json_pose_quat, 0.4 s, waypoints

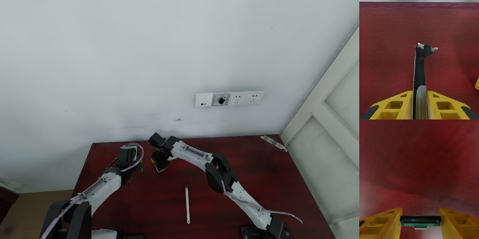R 348 163 28, 3 42 -91, -85 -46 -24, 37. L 349 265 79, 65 -1 -76, 0 -100 1, 13. Camera -75 36 846, 68 -2 -73, -6 -100 -3
{"right": {"position": [0.348, 0.163, 0.028], "rotation": [0.195, -0.850, 0.481, 0.091], "gripper": 0.037}, "left": {"position": [0.349, 0.265, 0.079], "rotation": [0.007, 0.939, 0.001, 0.345], "gripper": 0.013}}

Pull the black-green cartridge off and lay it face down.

{"right": {"position": [0.351, 0.157, 0.026], "rotation": [0.192, -0.851, 0.480, 0.094], "gripper": 0.026}, "left": {"position": [0.348, 0.265, 0.076], "rotation": [0.002, 0.940, 0.001, 0.341], "gripper": 0.000}}
